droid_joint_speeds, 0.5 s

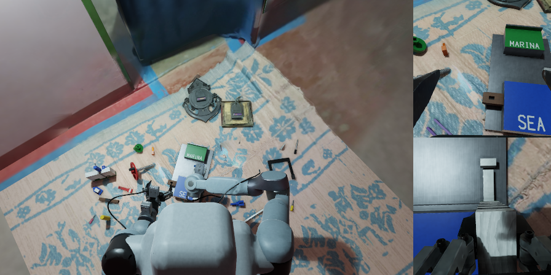R joints -20 75 -68 85 120 9 71, 339 12 75, 24 -7 -97, -21 -98 2, 26. L joints 115 -76 -30 -123 -11 14 0, 300 205 237, 81 -12 -57, -13 -99 3, 101. Camera 48 -24 1555, 35 0 -94, 0 -100 0

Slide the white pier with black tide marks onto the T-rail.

[0.03, 0.00, 0.03, -0.02, 0.04, -0.02, 0.01, 0.79, 0.00, 0.00, 0.00, 0.00, 0.00, 0.00, 0.00, 0.00]
